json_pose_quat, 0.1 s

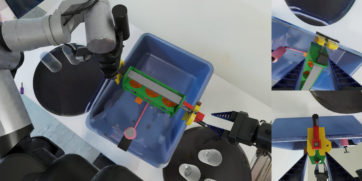R 431 -162 194, -8 74 -67, -100 -8 2, 44. L 372 237 262, 0 0 -100, 88 47 0, 58. Camera 190 22 935, 23 16 -96, 57 -82 0
{"right": {"position": [0.431, -0.162, 0.194], "rotation": [0.267, -0.670, 0.623, 0.304], "gripper": 0.044}, "left": {"position": [0.372, 0.237, 0.262], "rotation": [0.002, -0.515, -0.857, 0.001], "gripper": 0.058}}

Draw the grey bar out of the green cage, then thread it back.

{"right": {"rotation": [0.266, -0.670, 0.623, 0.304], "gripper": 0.045}, "left": {"position": [0.383, 0.232, 0.263], "rotation": [0.003, -0.576, -0.817, 0.006], "gripper": 0.060}}
